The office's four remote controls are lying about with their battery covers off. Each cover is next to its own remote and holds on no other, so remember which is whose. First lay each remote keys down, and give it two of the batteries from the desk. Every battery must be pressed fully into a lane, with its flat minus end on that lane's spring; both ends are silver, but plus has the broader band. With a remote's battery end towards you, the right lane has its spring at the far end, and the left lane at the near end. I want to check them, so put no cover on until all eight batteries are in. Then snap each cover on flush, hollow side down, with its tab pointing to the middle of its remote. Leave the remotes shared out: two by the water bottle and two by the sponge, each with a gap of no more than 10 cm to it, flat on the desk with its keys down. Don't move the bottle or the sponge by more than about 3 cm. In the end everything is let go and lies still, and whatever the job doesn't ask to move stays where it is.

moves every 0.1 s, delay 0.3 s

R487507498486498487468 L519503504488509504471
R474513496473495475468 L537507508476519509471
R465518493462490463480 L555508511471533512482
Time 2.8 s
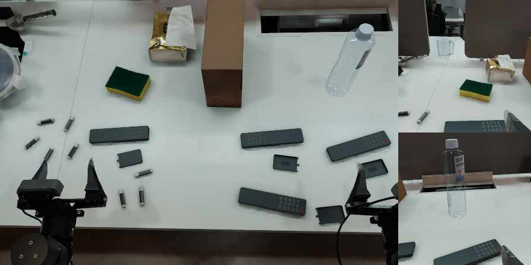C564 R575672316507508599599507492086 L425663322501495600600498499086

R464523491457487458500 L564511511471542512500
R462525490455479459500 L570512510478551507500
R463524488455474463500 L572509509484555502500
R461523487455467470500 L573506508494557493500
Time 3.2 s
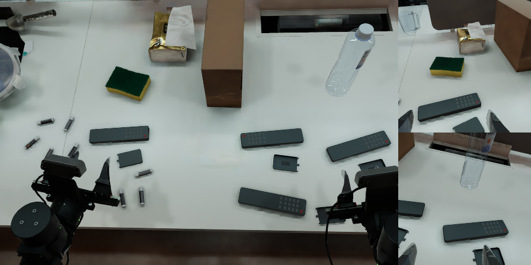C564 R561678313503549587595471513055 L443667326533531589593504464058

R458524485453462475500 L572503508501557485500
R458523483454458482500 L569500507510552476500
R459522482454456487500 L566495508516547469500
R472526484466466493500 L553492506517535470500
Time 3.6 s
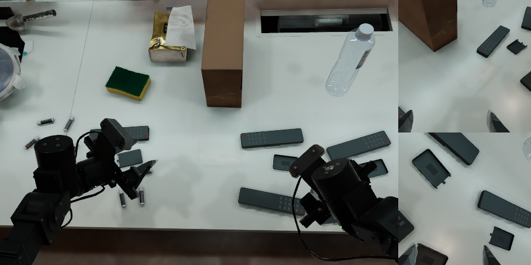C564 R547687309505588547565462566055 L470674329582540541549489413058

R484531486478477497500 L540489505515525472500
R495519490489489499500 L521488502510513483500
R498506495495495501500 L507488498506506492500
R500499497 L501491498503502498500
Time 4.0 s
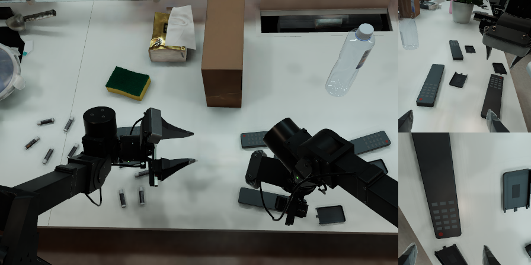C564 R536696305504600505528494596055 L491675332600503501501493400058

R500499497 L500497499
R500499496
R500499497
R501499497
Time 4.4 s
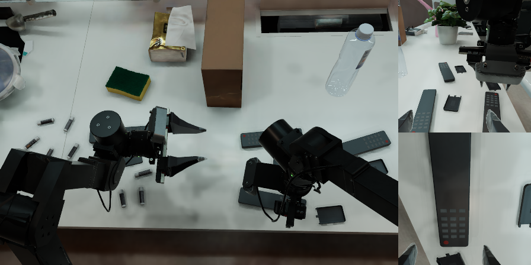C564 R536698304503600502524498597055 L494672331600497496496498400058

R501499498
hold
hold
hold
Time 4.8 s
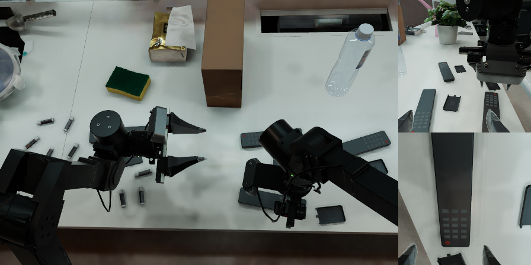C564 R536698304502600501524499597055 L494672331600497496496498400058

hold
R496514502
R492529503
R492539503500499500500
R493538503
R496528503
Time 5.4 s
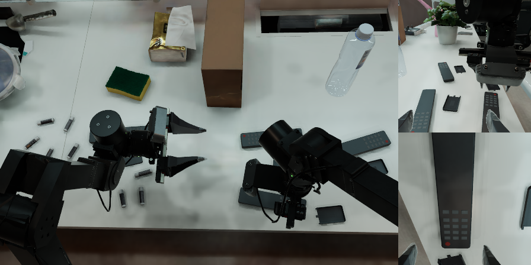C564 R535702304503600500523499597055 L494672331600497496495498400058

R497519502
R499512501
R499510500
R499508500
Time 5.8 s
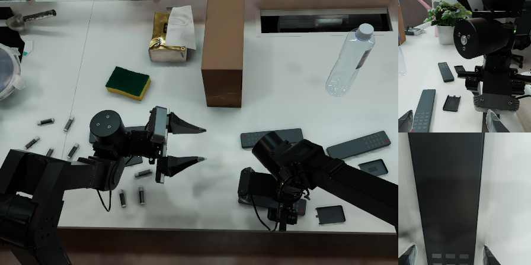C564 R534713305502600501522499597055 L494672331600497496495498400058

R499507500
R499507500
R499507500
R499507500
R499507500
R499507500
R499507500
R499504500500500500474
R499501500500500500474
R500501497499500500484
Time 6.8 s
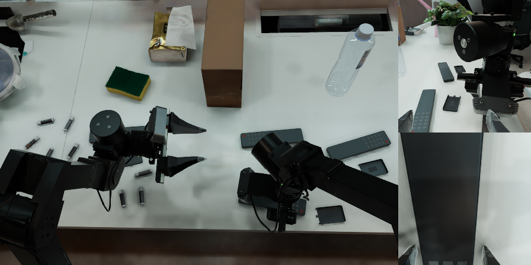C564 R534713305502600501523499597054 L494672331600497496495498400058

R501501497499500499491
R497478500500500504491
R494456502500499508491
R477450514501496531490
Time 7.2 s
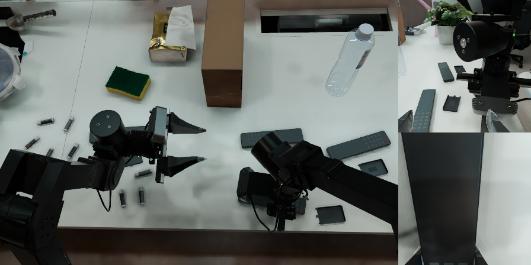C564 R533713305502600502523498597038 L494672331600497496495498400058

R463458522501494551490
R454467528503492564490
R448469530507491567490
R448468530510492568490
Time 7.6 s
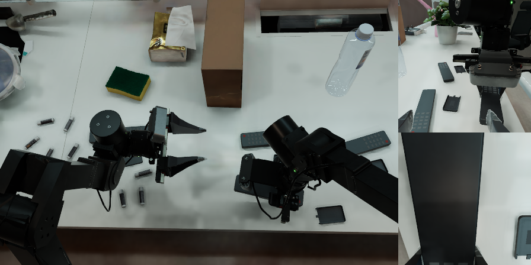C564 R527698310469595503521504598038 L494672331600497496495498400058

R450466531511494567490
R460466526510496557490
R469466521509497546490
R483473511507498527490
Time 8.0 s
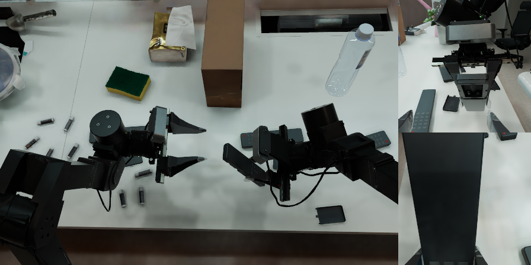C564 R509690322409542507511508599038 L494672331600497496495498400058

R493481501504498513490
R499490498502499504490
R499498499
hold
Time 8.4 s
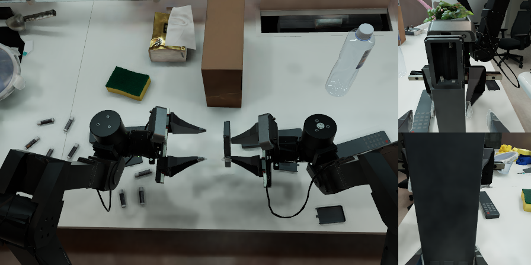C564 R501682328400503507507502600038 L494672331600497496495498400058

hold
L513501500
L526501501
L532502501
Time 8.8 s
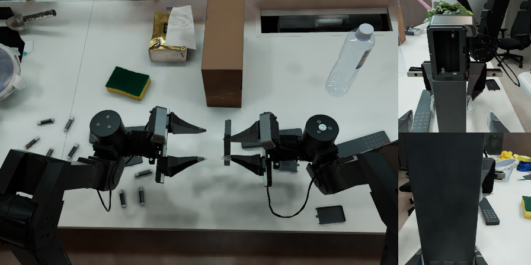C564 R501682328400502507507502600038 L494672331600497496495498400058

L530503502
L520503503
L512502503
L505502502499499500471
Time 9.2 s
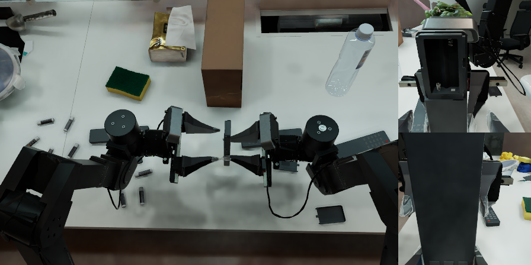C564 R501682327400502507507502600038 L504672330600496495495499400058

L501502502499499500471
R500500500500500500506 L500502501499499500482
L500502499500501500491
R501500501500501500519 L500502500500501500491
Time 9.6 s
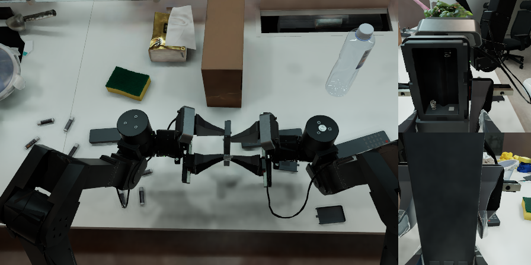C564 R501682327400502506506502600038 L507672331600497496496499400038

R501500501500501500519 L500502499499500500491
R520502505500500490511 L484508495501500511490
R540505509500499479500 L467514492503500521490
R543511517501499463500 L467529482505502542490
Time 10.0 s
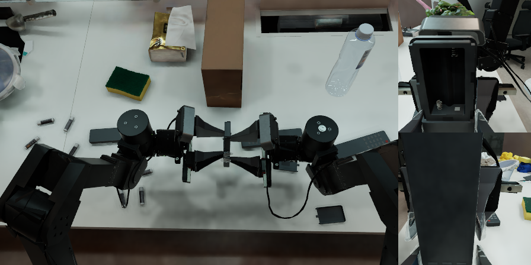C564 R501682327400502507507501600054 L507673330600497495495498400038

R527516504499498467500 L483528482502503533490
R526522501498496454500 L486537472503504543490
R533520510499495442500 L485541471505505554490
R539519517500494434500 L482542469506507565490
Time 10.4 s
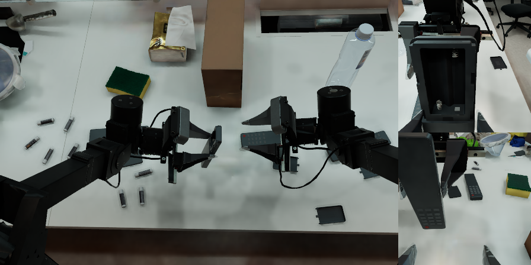C564 R513683335406534509509498600055 L498678328595532497496502400038

R541523513497494433500 L478545468504507567490
R542522513495495433500 L474547469502506568490
R533525507495497451500 L476548478501504551490
R525531500496498468500 L480547487501502533490
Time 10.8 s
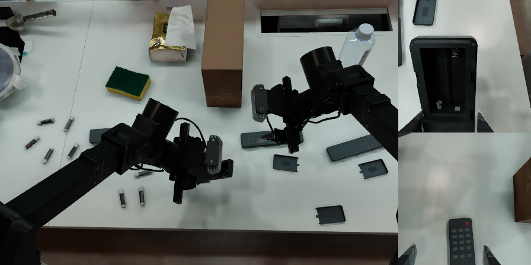C564 R526689344455589507501493600055 L495694318550586497485505401038

R514520496497500485500 L487532496501499515490
R506506498498500494500 L494518499501499506490
R500498496 L498506499
R500499495 L498503499
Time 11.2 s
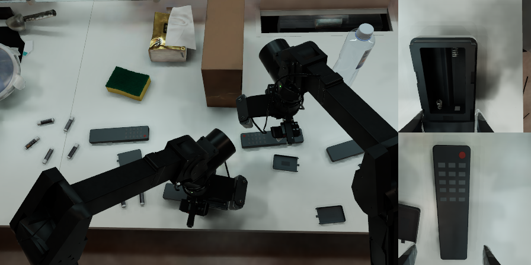C564 R536699347501600502495498600055 L488712312504600498479499402038

R501500494 L497502498
R501500494 L497502498
R500500496 L497502498
R499500497 L497502498
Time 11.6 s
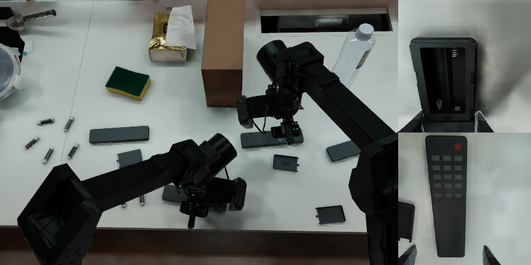C564 R536698347502600502495498600055 L488713312504600499479500402038

L497501498
L497501498
L498501498
L498501498
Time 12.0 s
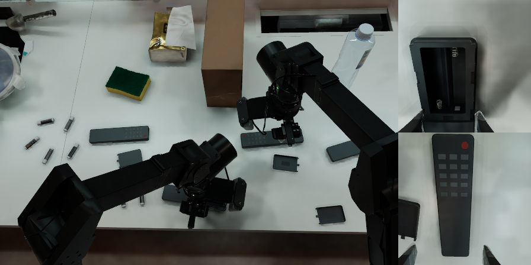C564 R536698346502600501494500600055 L488713312504600499479500402038

L498500499
L499500499
L499500498
hold
R500514501 L499500499499500501518
R499528502 L499500499499500501518
R499535503 L500477502500499496513
R499534504 L502453506501499490500
R499525504 L508441516500497466500
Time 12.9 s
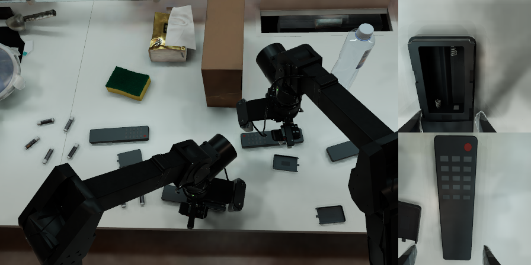C564 R536703345502600499494501600055 L487713311502600497479498402053

R499518504 L511444525499495446500
R500509503502500500473 L513453530498495435500
R500505502501500500473 L517454530499496432500
R501503499499500500484 L518453530499498431500
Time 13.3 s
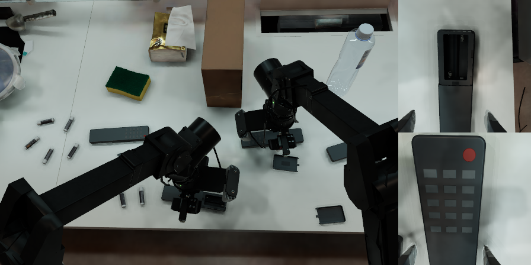C564 R536713346502600499494501600055 L487697315535593495486500401054

R501502497499500500491 L516450530499499431500
R498479494499501505491 L512454525500500442500
R495457493499501509491 L507461521502501456500
R496462495499501508490 L504468512504501473500
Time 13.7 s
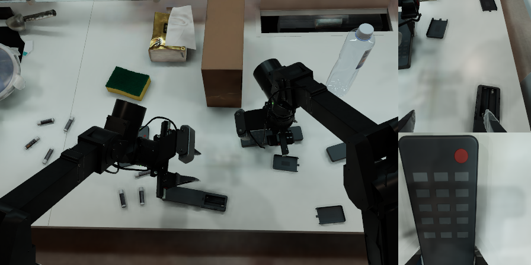C564 R535713347502600502494498600038 L492683326593536496497497400054

R480466489501502528490 L501476504504501486500
R465470477499503549490 L500483500504501494500
R452464474500503565490 L500490501503501498500
R447462479502504569490 L500495501
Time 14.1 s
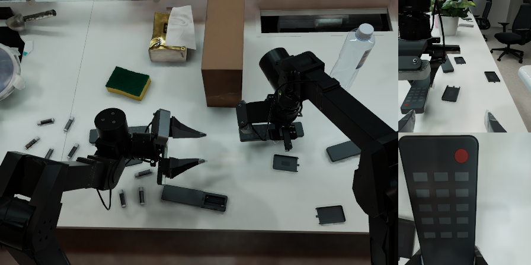C564 R532702343487599500497499600038 L494674330600498496496495400054

R447465478501503568490 L500495501503500499500
R450462479501502568490 L500495502503500499500
R460461485502501558490 L500496502503500500500
R469461487503500548490 L500497501
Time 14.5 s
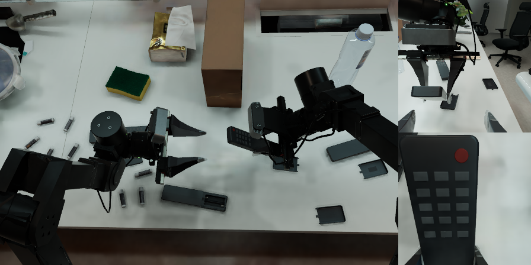C564 R514694332420560503506502600038 L494673330600497495495496400054

R482470492503499530490
R493478495503499516490
R499485498503500506490
R500494500
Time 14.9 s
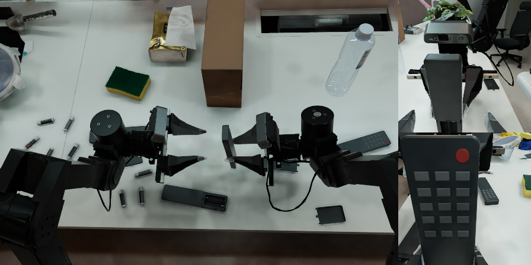C564 R501685328401507507507505600038 L494672331600497495495497400054

R500497501
R500496501
R500496501
R500496501
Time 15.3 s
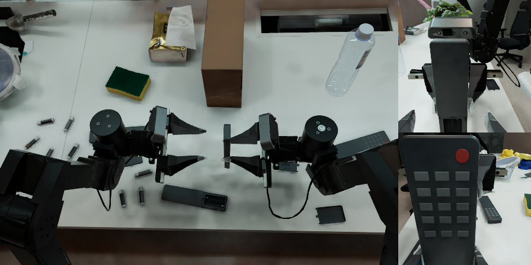C564 R501683327400503506507504600038 L494672331600497495495498400054

R500497501
R500498501
hold
hold
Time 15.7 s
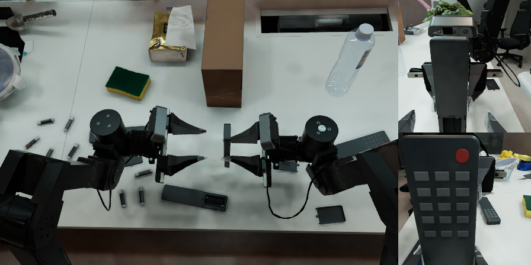C564 R501682327400502507507503600038 L494672331600497495495498400054

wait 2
L512503500
L524505500
L530506500
L529505501
L520503502
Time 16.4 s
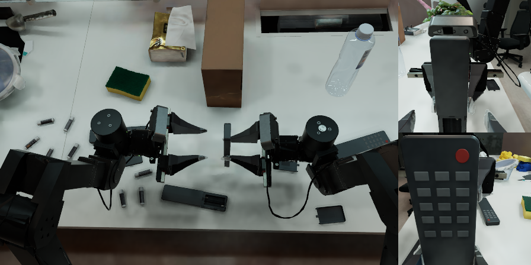C564 R501682327400502507507502600038 L497673330600497495495498400054

L512502502
L505501502500499500474
L502501502500499500474
R500500500500500500506 L500502501500499500484
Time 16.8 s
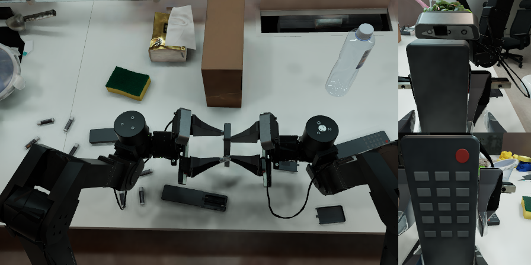C564 R501682327400502507507502600038 L506674329600497494494498400054

L500502500499500500492
R501500502500501500519 L500502500499500500491
R501500501500501500519 L501502499499500500491
R517497500500500500513 L482505504493500506490
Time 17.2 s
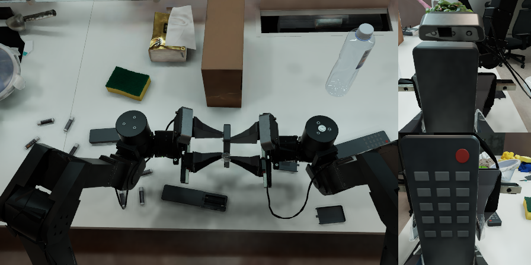C564 R501682327400502506506502600038 L506673330600497496496499400038

R534494499 L463508508486499513490
R535487498 L459516516471495526490
R526481496 L467525517460492536490
R512488494499497500500 L471534514453485543490
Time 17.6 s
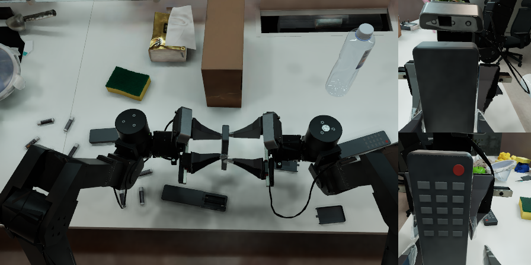C564 R507680328400501509509502600056 L500675333600504496497490401038

R504498495 L469536511453480545490
R500504496498498499500 L468534513457473544490
R500503497 L468530515461468543490
R500503497 L469528517467461542490
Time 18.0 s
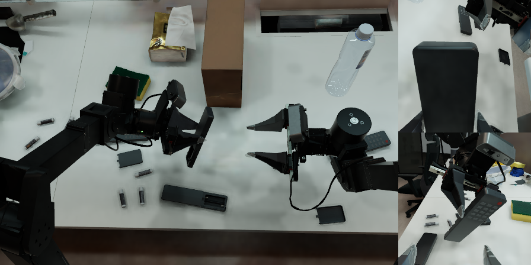C564 R513674328400501508508501600056 L489685343586551500529452417038

R499502497 L469527517471457542490
R500501498 L468526518479453542490
L467526518484451543490
L474532511491463532490
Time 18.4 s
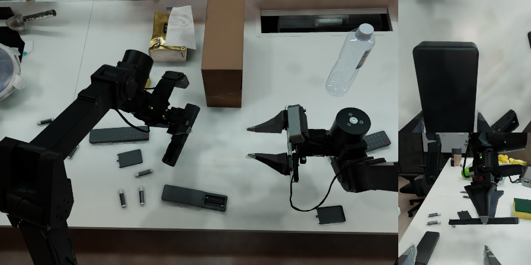C564 R513675327400501508508502600056 L478697352545589503583459463038

L481538504495475521490
L489529499498487510490
L494517501500494505490
L497505500
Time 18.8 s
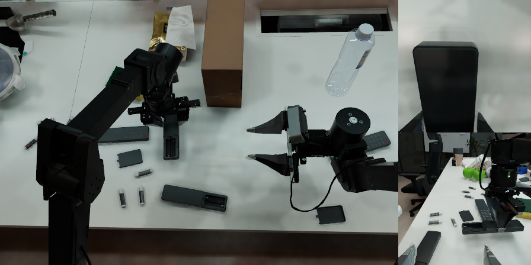C564 R513675327400502507507502600056 L469709358504600502600495508038

L498504500
L498504501
L497504500
L497504500
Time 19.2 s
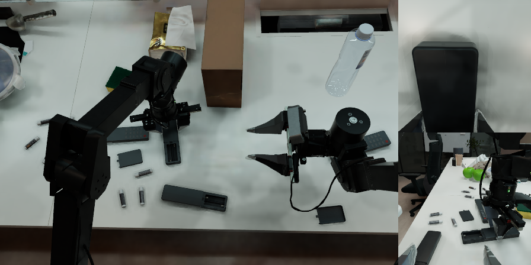C564 R513675327400502507507502600056 L468712358501600503599498512038

L498504500
L498504500
L497504500
L497504501
L498504500
L498504500500499502518
L497503500500499502518
L494480499499494502513
L492456497499490501500
L478453496499468500500
L464461494499447500500
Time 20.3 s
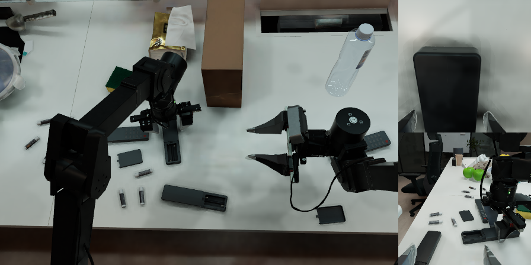C564 R513675327400502507507502600056 L468712358500600503599500515054

L455474493499434501500
L457481491498432501500
L460484492499433500500
L461485492500434500500
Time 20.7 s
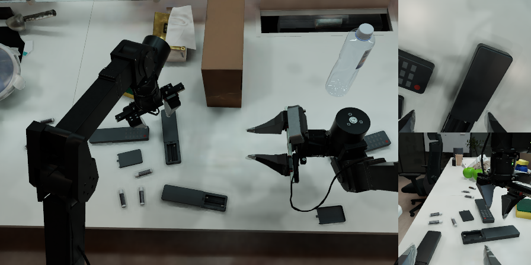C564 R513675327400502507507502600056 L456698358498600502577500564054

L471500494500450500500
L482513495499467500500
L493513498500484500500
L499503499500494500500
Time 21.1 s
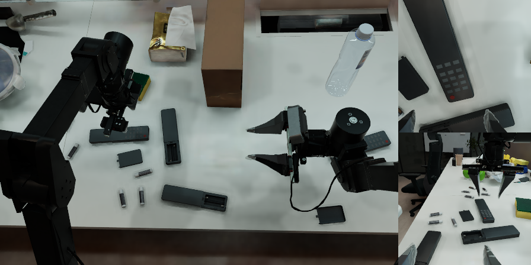C564 R513675327400502507507502600056 L441695355496600500510500600054

L500498499
L500497498
L501497498
L501497498
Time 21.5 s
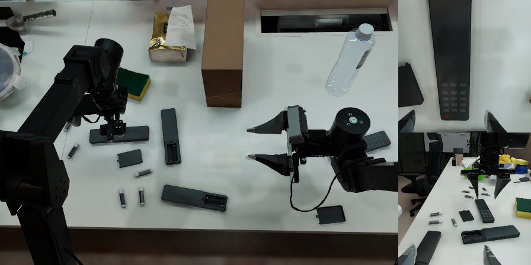C564 R513675327400502507507502600056 L440699355496600499496500600054

L500498498
L500498499
hold
hold
hold
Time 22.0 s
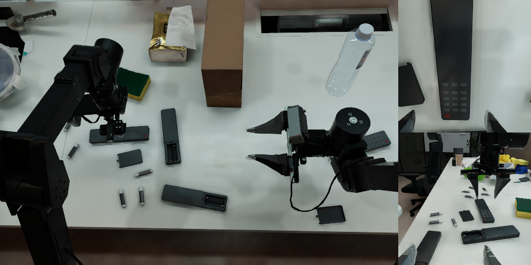C564 R513675327400502507507502600056 L440699355496600499496501600054

hold
L501514500
L503528500
L503536501
L502537502
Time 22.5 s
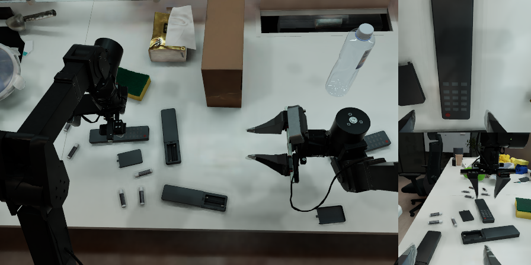C564 R513675327400502507507502600056 L440699354496600499496501600054

L501529502
L501521502
L500513502
L500511501
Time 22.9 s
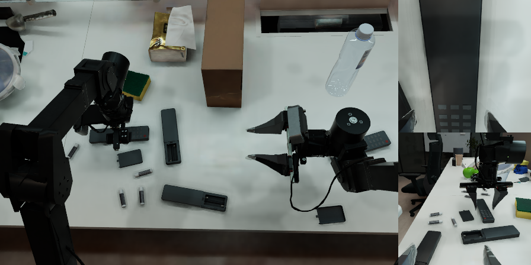C564 R513675327400502507507502600056 L441711354496600498497501600054

L500508500
L500507500
L500507500
L500506500
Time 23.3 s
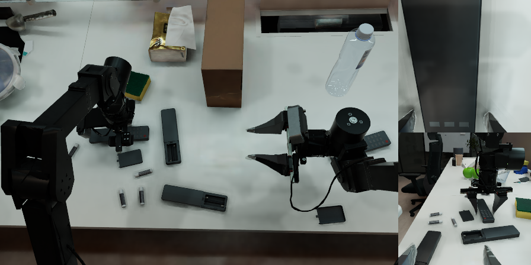C564 R513675327400502507507502600056 L441713354496600499496500600054

L500507500
L500507500
L500506500
L500506500
L500504500500499500474
L500502500500499500474
L500501497498500500484
L500501495498500500491
L502480494498504498491
L505458494498508496491
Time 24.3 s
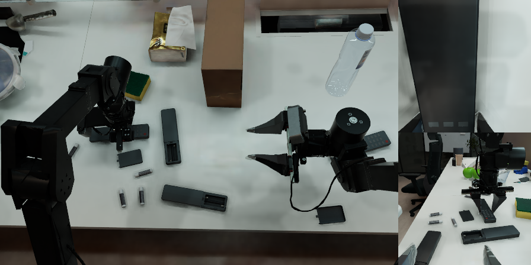C564 R513675327400502507507502600056 L441713356496600501496499600038

L519454491502528486490
L532463487505546478490
L540480483509556473490
L541486483514558472490
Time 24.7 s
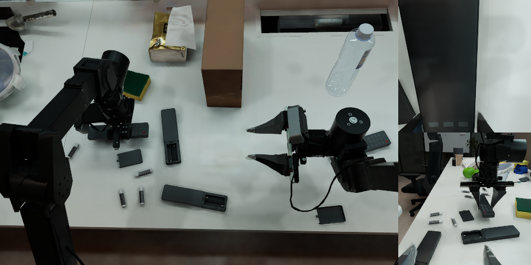C564 R513675327400502507507502600056 L443703354502600501508499600038

L541486486522557472490
L541485488527555471490
L542484488533552471490
L542484488536550470490
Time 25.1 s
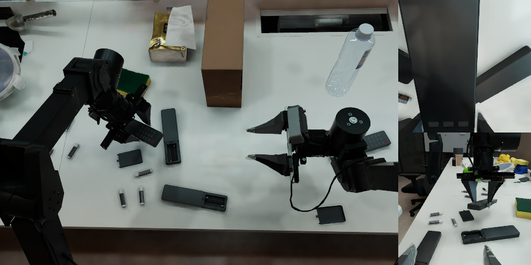C564 R513675327400502507507502600056 L458698348537593499565475572038

L542482489542546470490
L543481489545544469490
L543480490550539469490
L543479490553535468490
